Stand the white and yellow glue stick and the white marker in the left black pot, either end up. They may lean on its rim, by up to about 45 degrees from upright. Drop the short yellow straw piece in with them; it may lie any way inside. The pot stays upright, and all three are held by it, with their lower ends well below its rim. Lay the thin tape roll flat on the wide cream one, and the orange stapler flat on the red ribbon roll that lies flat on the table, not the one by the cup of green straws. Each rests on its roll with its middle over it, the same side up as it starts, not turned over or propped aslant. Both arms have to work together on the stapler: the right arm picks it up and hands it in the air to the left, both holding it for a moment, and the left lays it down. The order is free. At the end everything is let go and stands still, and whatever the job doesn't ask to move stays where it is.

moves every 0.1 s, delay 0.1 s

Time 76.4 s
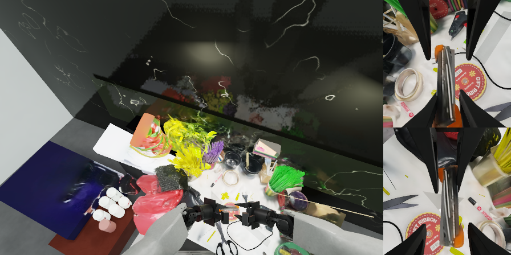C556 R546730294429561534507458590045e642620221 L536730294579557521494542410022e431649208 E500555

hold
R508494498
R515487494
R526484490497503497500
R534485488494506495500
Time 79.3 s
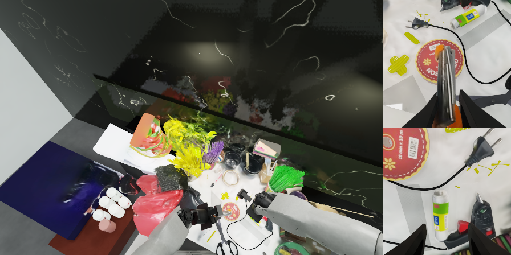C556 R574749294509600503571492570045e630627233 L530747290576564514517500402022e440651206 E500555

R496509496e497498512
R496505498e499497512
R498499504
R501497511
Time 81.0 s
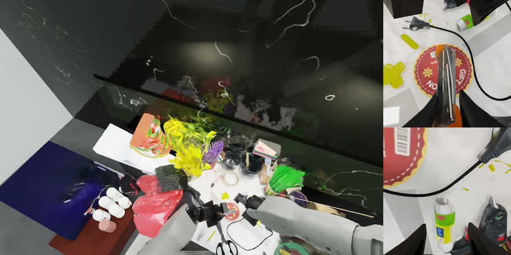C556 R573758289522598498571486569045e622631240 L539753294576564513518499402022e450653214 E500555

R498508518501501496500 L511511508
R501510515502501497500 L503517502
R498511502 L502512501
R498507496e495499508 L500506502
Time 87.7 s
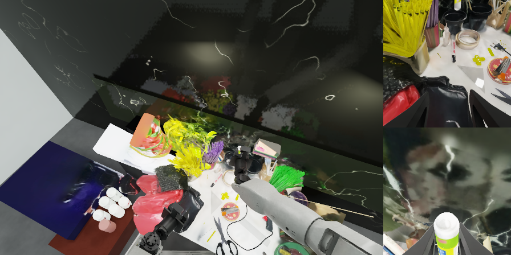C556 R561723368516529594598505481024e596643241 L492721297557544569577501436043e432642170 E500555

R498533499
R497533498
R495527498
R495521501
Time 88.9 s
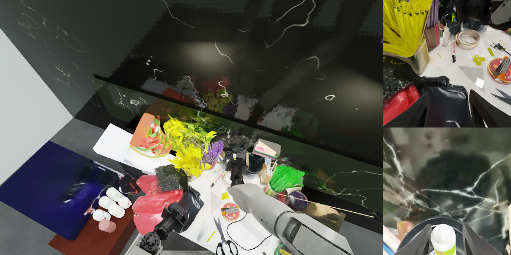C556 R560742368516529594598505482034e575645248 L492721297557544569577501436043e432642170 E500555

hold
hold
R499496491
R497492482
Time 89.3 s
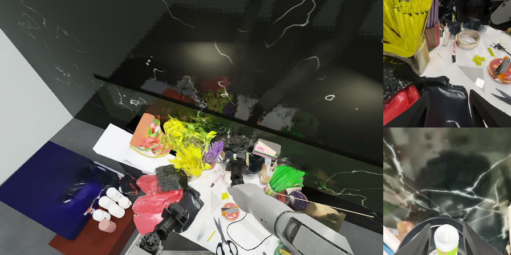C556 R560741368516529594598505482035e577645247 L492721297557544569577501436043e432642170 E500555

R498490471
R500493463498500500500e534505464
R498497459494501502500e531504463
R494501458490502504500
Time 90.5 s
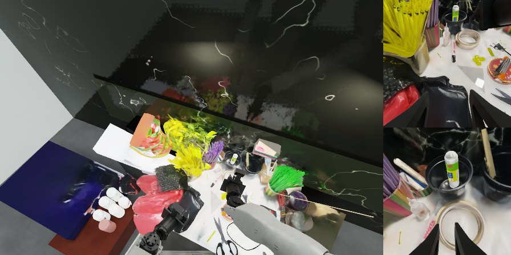C556 R548737334515559580595515471016e599647221 L492721297557544569577501436043e432642170 E500555

R491505466487504505500e499502476
R489505469489503505500
R483506466489502506500
R485506464487504506500
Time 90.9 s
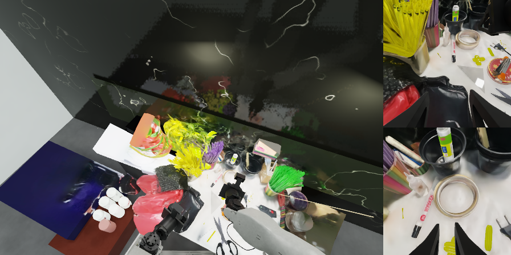C556 R546738324514571569592517464016e600647214 L492721297557544569577501436043e432642170 E500555

R488505470489503505500
R487505471489503505500e491503480
R486506467487504505500e487504477
R485506468489504505500
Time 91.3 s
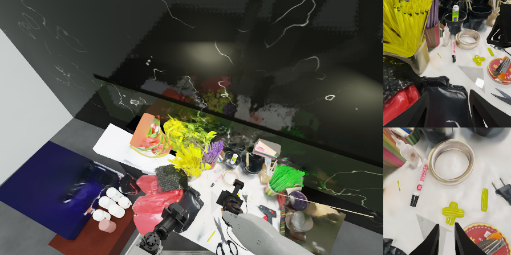C556 R543740313513582556588516456016e599648208 L492721297557544569577501436043e432642170 E500555

R481508464489503505500
R484509463487504504500
R487507471489504504500
R486506472489504504500e482503482
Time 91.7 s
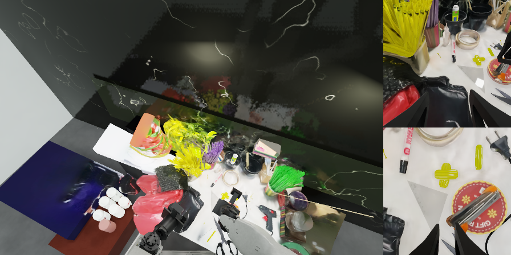C556 R537744299510591540584514448016e594649202 L492721297557544569577501436043e432642170 E500555

R486508468487505504500e479503480
R484508469489505504500
R481509465488504504500
R484509464486505504500
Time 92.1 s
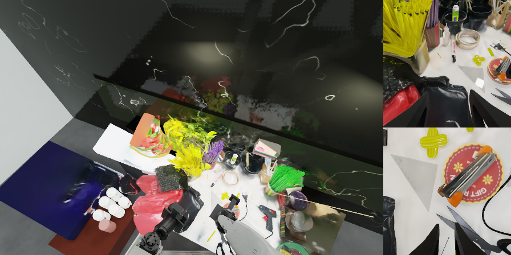C556 R533746289507596525580510441016e587650196 L492721297557544569577501436043e432642170 E500555

R486506474491504504500e448501464
R485505479494501503500e466499477
R487504484497500502500
R495502493
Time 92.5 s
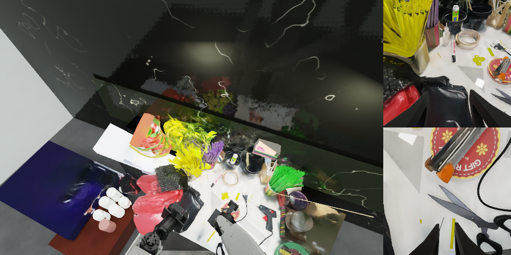C556 R529748282504599516577507437016e573650186 L492721297557544569577501436043e432642170 E500555

R503500501
R503500501
hold
hold
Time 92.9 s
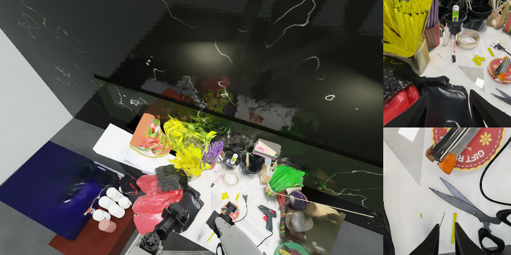C556 R528748281504599515577507437016e573650186 L492721297557544569577501436043e432642170 E500555

hold
R499501499e502500502
R492502499499500501500e508501509
R486503499498500503500e516502518
R482505496497501504500e526502527
R487507493496502503500e537501535
R498510489494502501500e544499540
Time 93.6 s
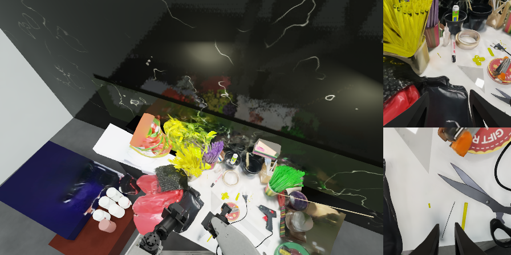C556 R520750279498599512576509436017e576650191 L492721297557544569577501436043e432642170 E500555

R512511490493502499500e544498540 L500498500e500500499
R523510495494503497500e536499532 L501496500e499502497
R523508497496503496500e527501522 L501498500e499505497
R515503498498502497500e517504511 Le498506497
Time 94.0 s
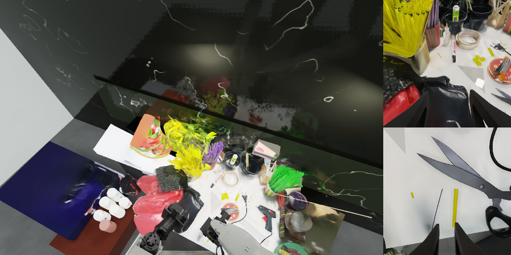C556 R522757273498600503574503433017e589650203 L492723297557544569577501436043e432642171 E500555

R506500499e509506501 Le498507496
R500498499e504508497 Le497507496
R499498499e503509496 Le497507496
R498498498e502509495 Le497507495
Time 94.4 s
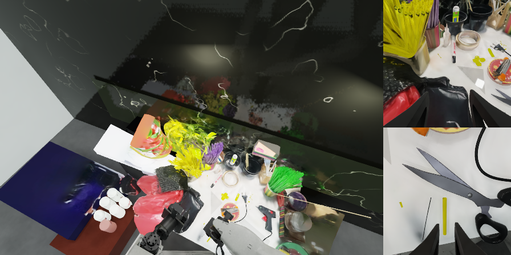C555 R526755274500600502573501432017e594646208 L494720299557544569577501436043e434639173 E500555

R498498499e502509495 Le497507495
Re503509495 Le497507495
Re503509495 Le497507495
Re503509495 Le497507495
Re503509495 Le497507495
Re503509495 Le497507495
Re503509495 Le497507495
Re503509495 Le497507495
Re503509495 Le497507495
Re503509495 Le496507495
Re503509495 Le496507495
Re504509495 Le496507495
Re504509495 Le496507495
Re504509495 Le496507495
Re504509495 Le497507495
Re504509495 Le497507495
Re504509495 Le497507495
Re504509495 Le497507495
Re504509495 Le497507495
Re504509495 Le497507495
Re504509495 Le496507495
Re504509495 Le497507495
R499501500
R498504500
R497505500
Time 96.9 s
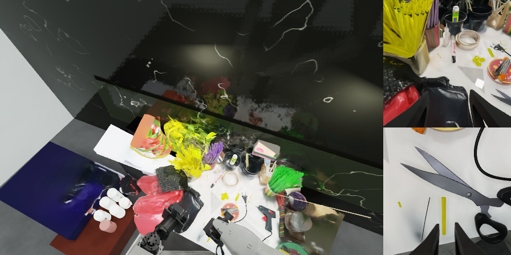C555 R526756273501600501573500432017e593646208 L494720299558544569577501436043e434639173 E500555

R495504501e500498511
R495504502e500498513
R499503506
R502504507500501500500
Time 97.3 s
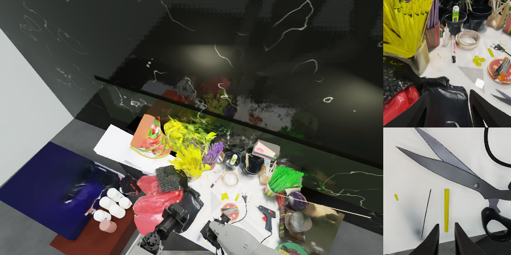C555 R523758271499600500574500432017e592646211 L494720299558544569577501436043e434639173 E500555

R500505504
R497505502
R496504501e499498510
R497504501e501498511
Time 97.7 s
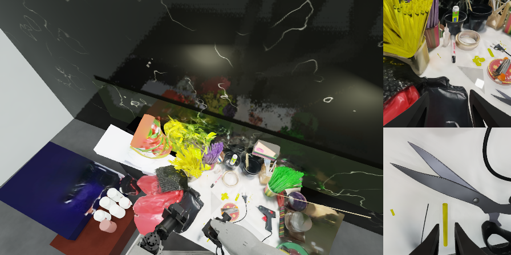C555 R524761273500600500573500431017e591646213 L494720299558544569577501436043e434639173 E500555

R501503505
R504504506
R502505503
R500503502
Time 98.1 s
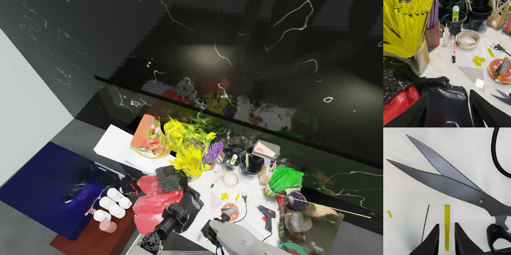C555 R524764273500600500573500432017e591646215 L494720299558544569577501436043e434639173 E500555

R497503501e500498509
R497504502e500497511
R500500500500500500500
R500500500500500500500
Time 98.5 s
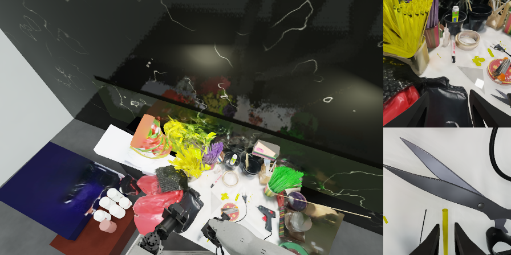C555 R524765273502600498572497431016e591646218 L494720299558544569577501436043e434639173 E500555

R500500500
R500499500
R500498499
R501497499
R500497499
R500498499
hold
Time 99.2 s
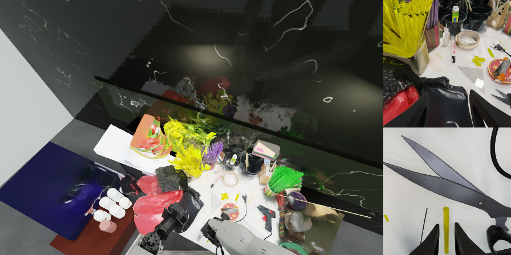C555 R524764273501600498572497431016e591646218 L494720299558544569577501436043e434639173 E500555

R502499499
R501499499500500500484
R501498500500500500484
R500498501
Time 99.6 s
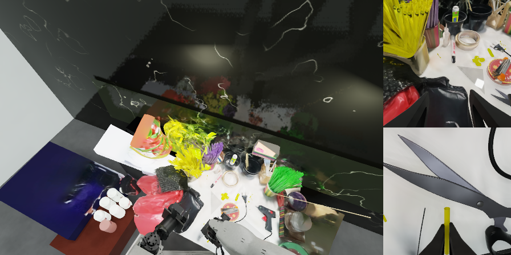C555 R524764272501600498572497431005e592646218 L494720299558544569577501436043e434639173 E500555

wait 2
R499488501501500500496
R498478502502499501496
R501469510505497501496
R507465517508495500496
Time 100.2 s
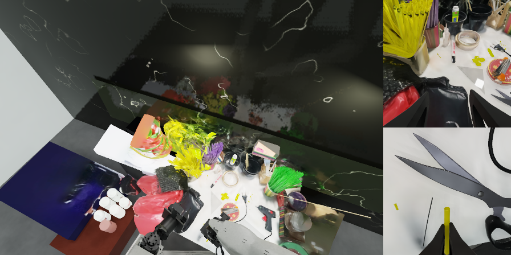C555 R523759273500600500573500432005e595645218 L494720299558544569577501436043e434639173 E500555

R513471526511493498496e530487517
R516479531512492497496e527487523
R515484533511493497496
R515483537512494498496
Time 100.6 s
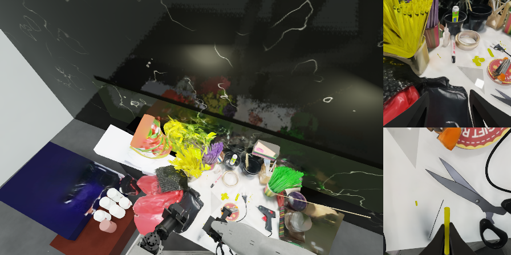C555 R527750280502599513580506440005e604642221 L494720299558544569577501436043e434639173 E500555

R512482534512492498496
R510486525509493498496
R512487526509494497496
R513486531512492497496e514488518
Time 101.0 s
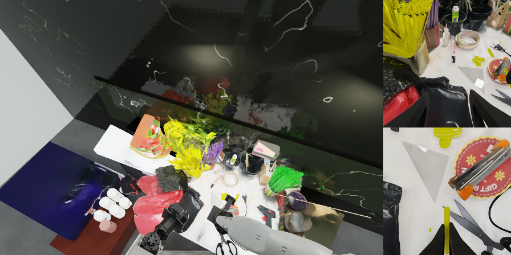C555 R532744292503596528585512450005e610639226 L494720299558544569577501436043e434639173 E500555

R510487527510493498496e512489517
R514485533511494496496
R515484538513493495496
R510487529510494497496
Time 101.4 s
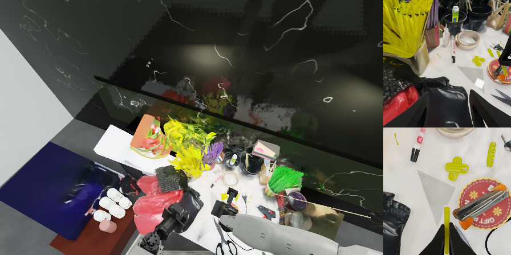C555 R536740303504590543591514461005e614636231 L494720299558544569577501436043e434639173 E500555

R511489527509494496496
R513489531512493495496
R510491525510495496496
R514491528510495495496
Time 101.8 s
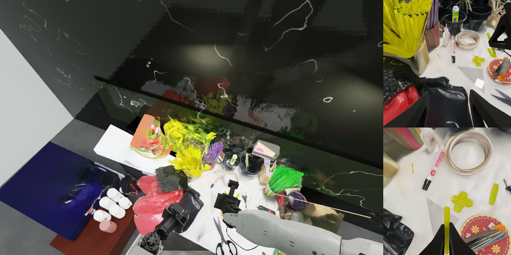C555 R540736313504583556595514473005e616634234 L494720299558544569577501436043e434639173 E500555

R514490533512493494496
R512491527509495496496
R514491529510496495496
R513491531511494494496
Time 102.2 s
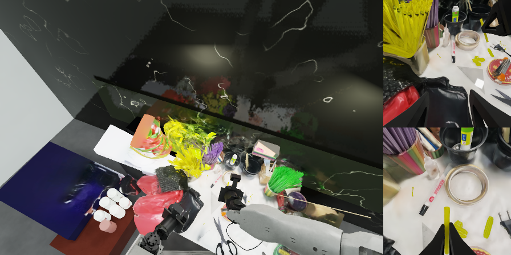C555 R544733324504574567598511482005e618632238 L494720299558544569577501436043e434639173 E500555

R511493526509495495496
R509492523508496497496
R507493520508496497496
R508495517506497496496e497500500
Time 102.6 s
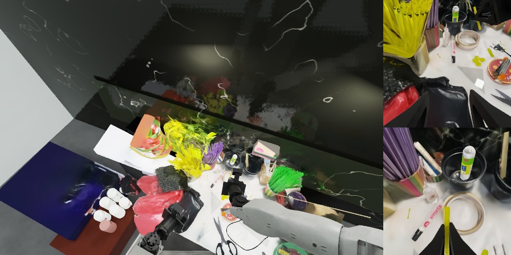C555 R548731333503564576599507491005e618631241 L494720299558544569577501436043e434639173 E500555

R507496514505498497496e497501499
R503497510504498498496
R500499504
R499498505502499499496
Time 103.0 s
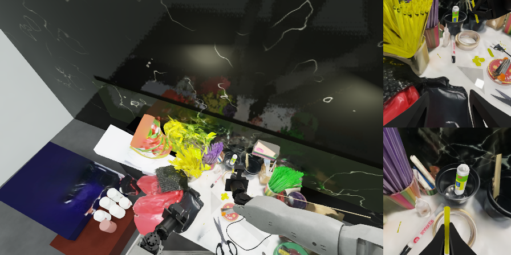C555 R552730338503559580600503494005e618631241 L494720299558544569577501436043e434639173 E500555

R499497507503499499496
R500496509503498499496
R500496509503498499496
R500495508503499499496
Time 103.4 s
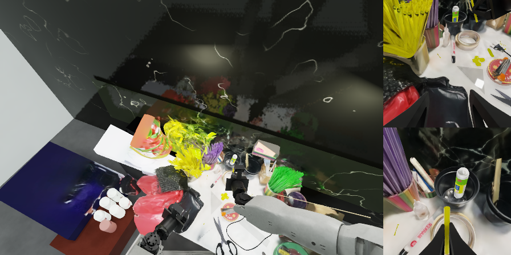C555 R553730340503557582600501496005e618631242 L494720299558544569577501436043e434639173 E500555

R500496505
R497497503
R497498501
R497498501e497501497
R497498501
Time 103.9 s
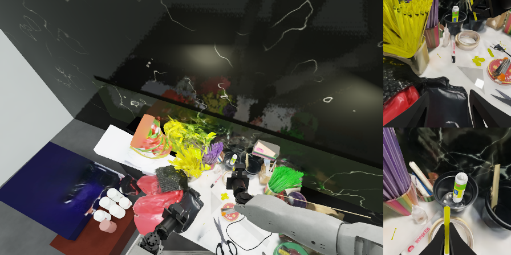C555 R553729341503555583600501496005e617631242 L494720299558544569577501436043e434639173 E500555

R497499500
R498499500
hold
hold
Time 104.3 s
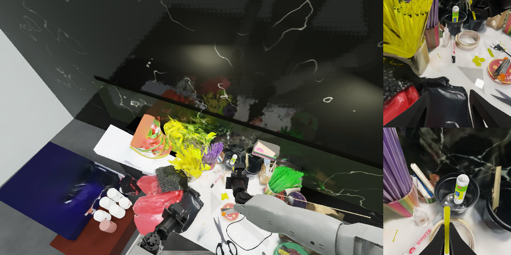C555 R553729342503555584600501496005e617631242 L494720299558544569577501436043e434639173 E500555

hold
hold
hold
hold
R500498501
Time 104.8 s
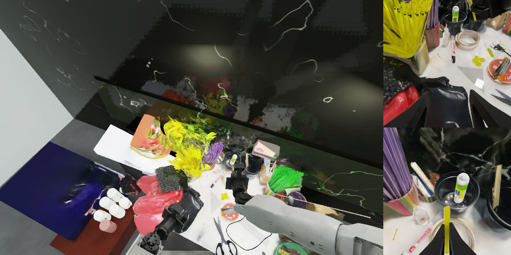C555 R553729341502555584600501497005e617632242 L494720299558544569577501436043e434639173 E500555

R500498501
R500498501
R500498500
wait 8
R500499509501500500496
R501500517502500500496
R501501529504500500496
R500498539506500500496
R499497530505501500496
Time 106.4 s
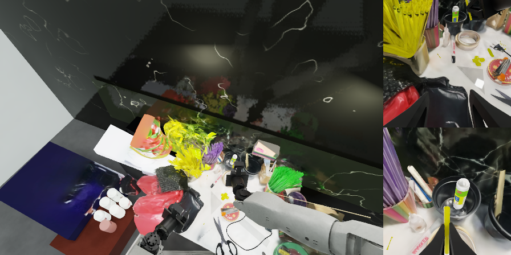C555 R554731348502553585600500497005e613632244 L494720299558544569577501436043e434639173 E500555

R498498530505501500496
R499502533505500500496
R500503525503500500496
R498508517
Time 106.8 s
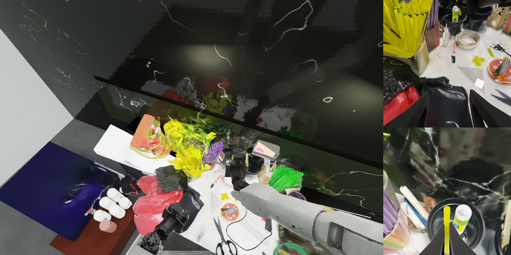C555 R555732360503547588600500497005e605634249 L494720299558544569577501436043e434639173 E500555

R498516513502500501496
R500521507
R496519501
R496513500
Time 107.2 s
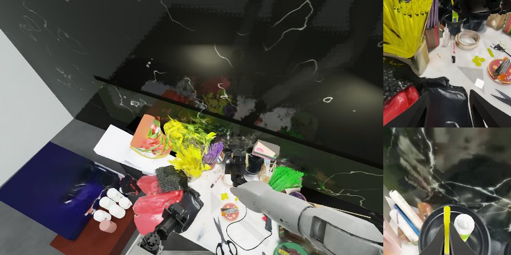C555 R555738365503545589600500497005e596636252 L494720299558544569577501436043e434639173 E500555

R497511499
R500505500
hold
R501498500500501500514
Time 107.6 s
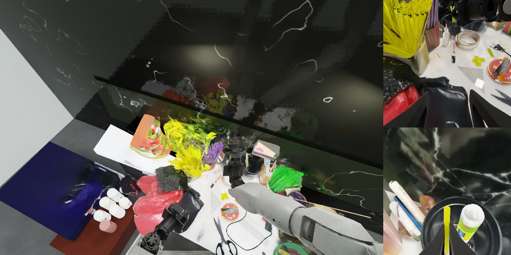C555 R554742364502545589600500498005e591637253 L494720299558544569577501436043e434639173 E500555

R500498501500500500510
R500498501500500500507
R500498501
hold
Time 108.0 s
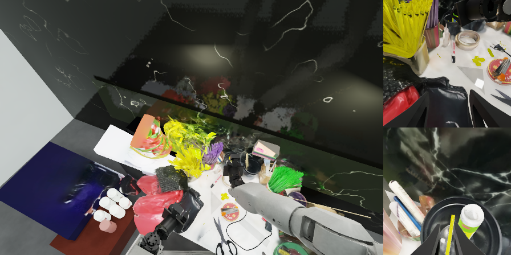C555 R554742364502545589600500497015e591637253 L494720299558544569577501436043e434639173 E500555

hold
R499493491
R500487483
R500482475
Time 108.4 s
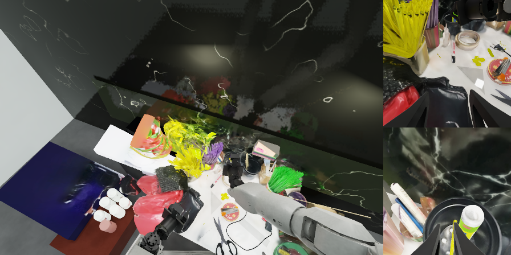C555 R552740363503545589600501496014e593637252 L494720299558544569577501436043e434639173 E500555

R508484469499499498500
R509489471497495492500
R505493477496491487500
R502496487495489485500
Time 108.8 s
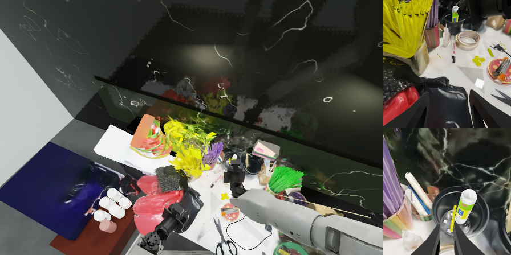C555 R553736352502547588600494501014e605635247 L494720299558544569577501436043e434639173 E500555

R500495496496489485500
R500495500496489485513
R499495499496489485513
R501497497496489485507
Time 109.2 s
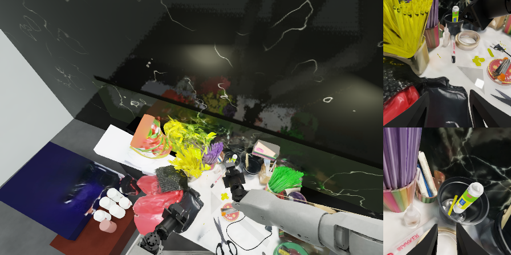C555 R551736348499554584595474518023e610632250 L494720299558544569577501436043e434639173 E500555

R502498496496489485500
R501499496496489485500e505494503
R500498497496490485500e504496502
R499499495495490485500
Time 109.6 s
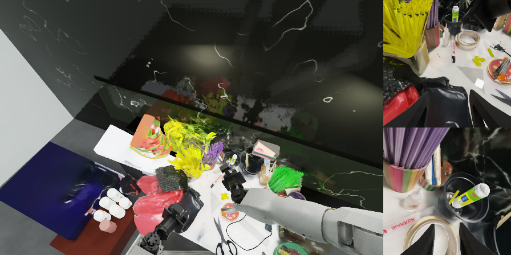C555 R550737346499560580583456534026e612629253 L494720299558544569577501436043e434639173 E500555

R498500493495489485500
R498499496495488485500
R499497499496488486500e502496503
R498497500496488486500e501498500
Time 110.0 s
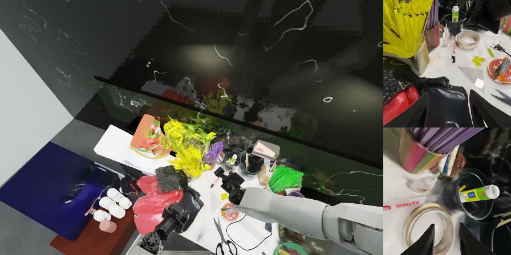C555 R548739342500567574565444551026e613628255 L494720299558544569577501436043e434639173 E500555

R498500495496488486500
R496504490494487486500
R494502494495487487500
R492497501496487488500e497498504
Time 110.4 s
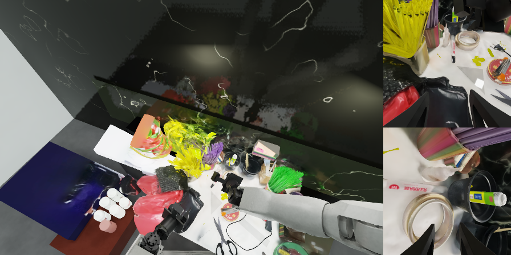C555 R548741338501573568543438566026e613626257 L494720299558544569577501436043e434639173 E500555

R490495505497486488500e495499503
R491499499496486488500
R492505491494486488500
R491502497495486488500e493496509
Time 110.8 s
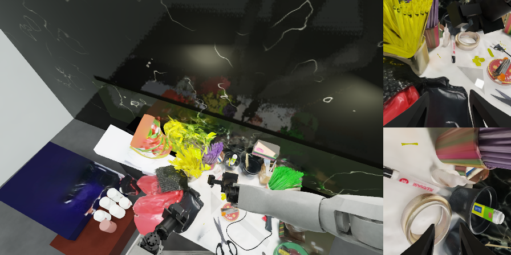C555 R545742338501578563517438576026e611625261 L494720299558544569577501436043e434639173 E500555

R490498504497486489500e492497508
R490498504497486490500
R490502499495485489500
R490500501495485489500e490494514
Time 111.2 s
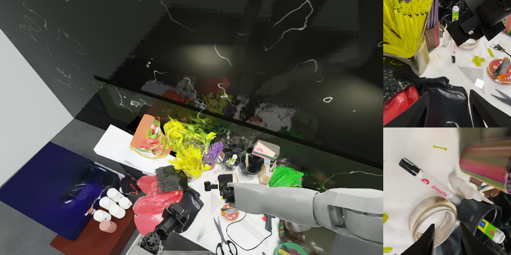C555 R541744335501583556491444582026e608624266 L494720299558544569577501436043e434639173 E500555

R488497506496485490500e489496511
R488499504496485490500
R490503500495485490500
R487501502496484490500e487498508
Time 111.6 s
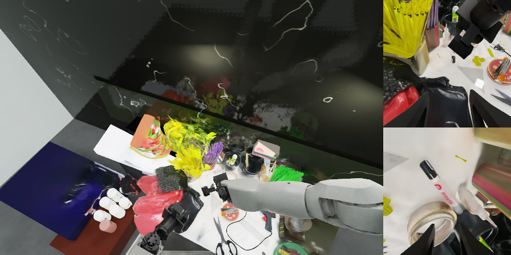C555 R538746334502587549465455582026e604622271 L494720299558544569577501436043e434639173 E500555

R487499504496484490500
R488502500495485491500
R488503498494485490500
R489503500496485490500
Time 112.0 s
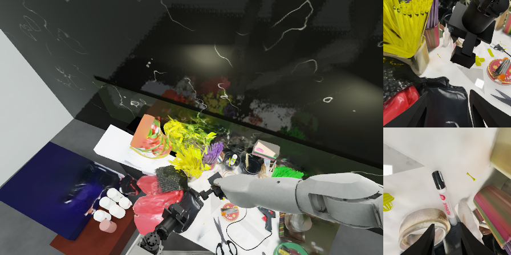C555 R533748334505590543441468575026e598621275 L494720299558544569577501436043e434639173 E500555

R488504499496486491500e485505499
R492502499497492495500
R497505497
R501506498e498510486
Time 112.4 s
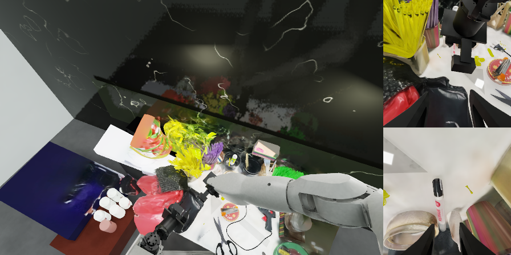C555 R529749334508592539428478566026e593623275 L494720299558544569577501436043e434639173 E500555

R502508499500499499500e498513482
R503510494
R505511492
R503508497
